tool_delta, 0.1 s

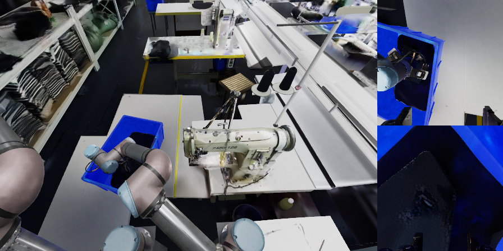R -491 1073 503, 15 98 11, -81 19 -56, 58. L -785 636 431, 33 90 30, -94 33 6, 88. Camera 1158, -1 77 64, 100 1 0

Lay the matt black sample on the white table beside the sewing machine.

R500500525500500500496
